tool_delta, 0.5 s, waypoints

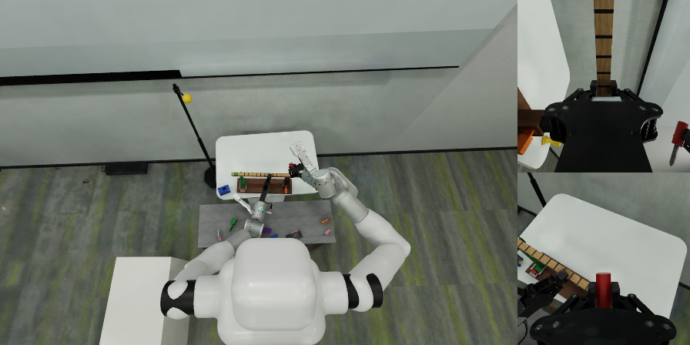R 133 1052 453, -31 76 58, 87 -2 49, 15. L 31 1197 462, 29 1 96, 0 -100 1, 16. Camera 1368, -2 93 38, 100 2 0

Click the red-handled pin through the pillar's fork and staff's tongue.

R528533576482481533485 L500500500500500500484
